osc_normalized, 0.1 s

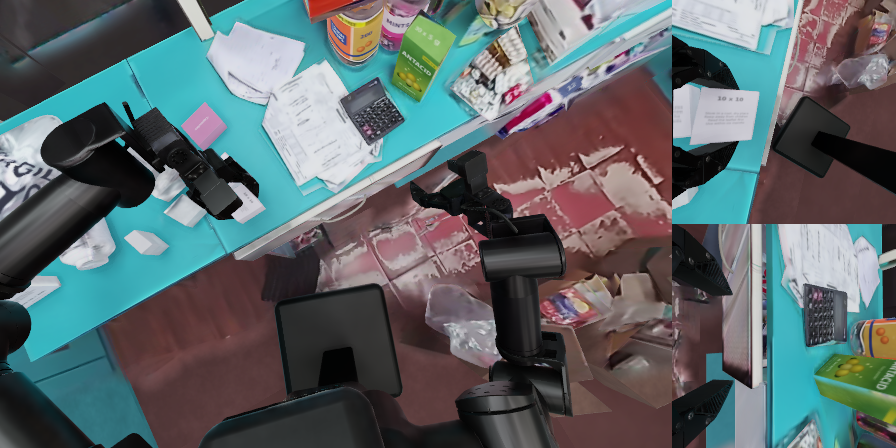R 451 -332 -10, 66 24 -71, 34 -94 0, 103. L 423 123 80, -23 -15 -96, -54 84 0, 66. Camera 248 -69 769, 14 -1 -99, -16 -99 -1

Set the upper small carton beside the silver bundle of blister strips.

[0.000, 0.000, 0.000, 0.000, 0.000, 0.000, -1.00, -0.016, 0.005, -0.131, 0.005, 0.008, -0.001, -0.07]
